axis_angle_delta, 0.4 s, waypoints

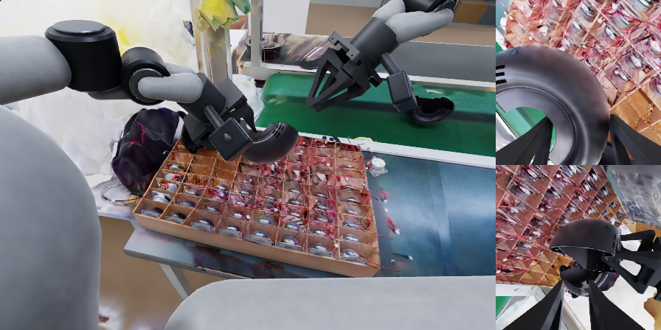R 424 -56 234, -13 62 -77, -41 67 61, 21. L 405 71 175, 20 -51 -84, -34 77 -55, 48. Base. Camera 62 60 459, 70 0 -72, -1 -100 -1

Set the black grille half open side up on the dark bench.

right position: 0.0 0.0 0.0; gripper: 2.2
left position: 0.0 -1.1 0.1; rotation: -0.15 -0.63 -0.76 9.5; gripper: 1.0
base: 0.0 0.0 0.0
